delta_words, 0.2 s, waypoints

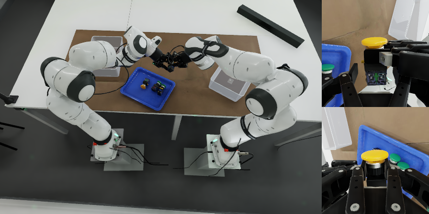R 60 889 735, -69 70 17, 68 71 -18, 31. L 54 884 706, 69 71 -16, 69 -71 -17, 66. Camera 1078, -1 90 43, 100 1 0

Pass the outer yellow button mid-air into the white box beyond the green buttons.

R right 36 up 2 away 3 ccw 1 close 31 L left 66 up 64 away 1 cw 1 close 1
